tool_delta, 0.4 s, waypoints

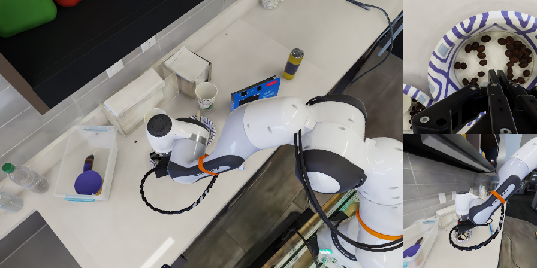R -131 1008 411, -4 99 13, -95 1 -31, 6. Camera 1043, -1 89 45, 100 1 0

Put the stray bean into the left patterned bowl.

R501500505499500499516
